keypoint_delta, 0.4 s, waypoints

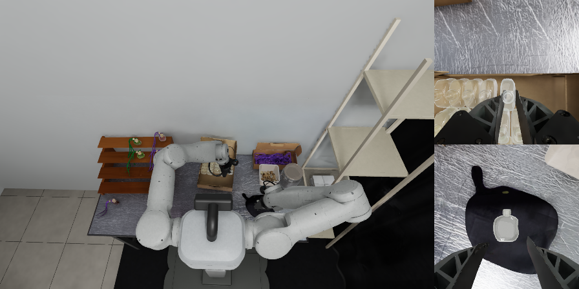R 227 1230 402, -8 98 19, 93 0 37, 51. L 56 1262 618, 26 97 1, -14 5 -99, 15. Camera 1308, -1 84 54, 100 2 0

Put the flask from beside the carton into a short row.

R500500500496500498504500502 L500508502502499514498500484
